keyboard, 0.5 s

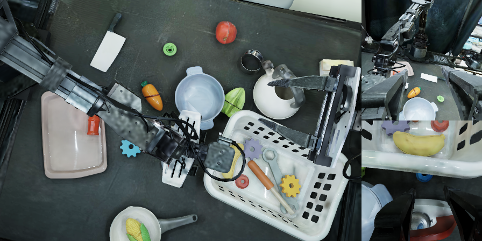R 47 690 33, 45 89 -11, -28 2 -96, 40. L 142 452 101, -97 -1 23, 22 -27 94, 49. Camera 753, 1 99 16, 100 -1 0

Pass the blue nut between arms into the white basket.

R> d4 f9 s1 x1
